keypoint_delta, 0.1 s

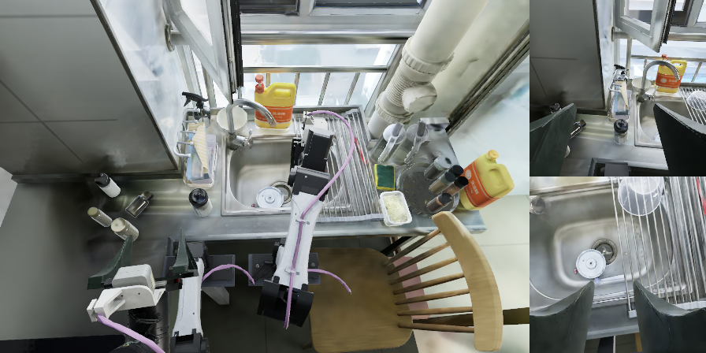R 133 730 450, 8 63 77, 100 -2 -9, 44. L -182 503 150, -13 -18 97, 99 0 14, 87. Camera 962, 2 88 48, 100 -2 0

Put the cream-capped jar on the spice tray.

R466504494483503491474505504 L500500500504501501496500500
